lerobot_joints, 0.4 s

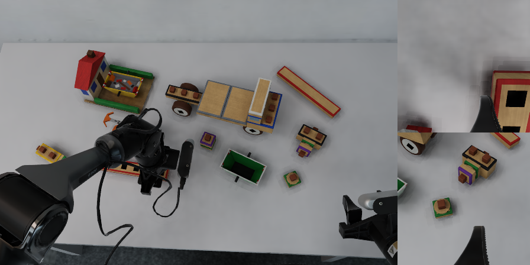R joints 8 22 -20 -1 42 1, 168 -277 168, 76 10 -64, 14 -99 1, 57. L joints -30 104 -58 1 48 67, 268 142 29, -1 1 -100, -99 17 1, 49. Camera 1 -6 849, 41 6 -91, 1 -100 -6
{"right_j1.pos": 8.5, "right_j2.pos": 21.8, "right_j3.pos": -19.9, "right_j4.pos": -0.8, "right_j5.pos": 42.5, "right_j6.pos": 1.2, "right_grip.pos": 57, "left_j1.pos": -30.3, "left_j2.pos": 104.0, "left_j3.pos": -58.0, "left_j4.pos": 0.9, "left_j5.pos": 48.0, "left_j6.pos": 67.2, "left_grip.pos": 49}

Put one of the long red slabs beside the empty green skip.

{"right_j1.pos": 8.5, "right_j2.pos": 21.8, "right_j3.pos": -19.9, "right_j4.pos": -0.8, "right_j5.pos": 42.5, "right_j6.pos": 1.2, "right_grip.pos": 58, "left_j1.pos": -30.1, "left_j2.pos": 106.1, "left_j3.pos": -57.0, "left_j4.pos": 0.5, "left_j5.pos": 44.7, "left_j6.pos": 67.7, "left_grip.pos": 7}
